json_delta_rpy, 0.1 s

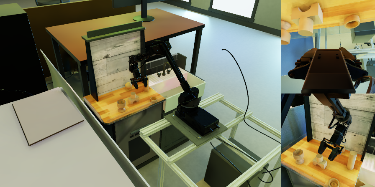R 302 64 100, -76 13 -64, -19 -98 2, 46. Camera -579 638 766, 69 -45 -56, -54 -84 0

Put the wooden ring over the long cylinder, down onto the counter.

{"arm": {"position": {"x": -8.3, "y": -13.0, "z": -5.0}, "rotation": {"roll": 0.1, "pitch": 1.6, "yaw": 4.2}, "grip": 0.90}}
